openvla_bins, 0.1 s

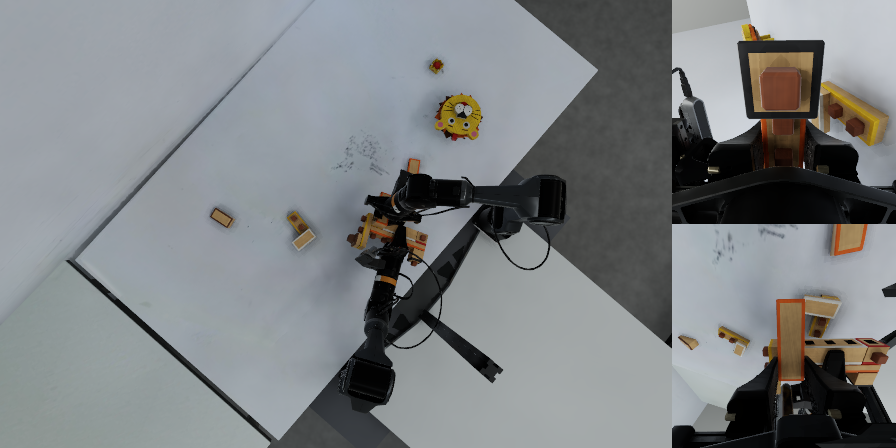R 120 -15 1204, -28 29 91, 92 34 18, 31. L 166 21 1252, 27 -91 32, -28 24 93, 31. Camera 1340, 0 -4 -100

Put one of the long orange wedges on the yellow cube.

127 128 126 129 128 128 0 127 128 130 126 129 128 0
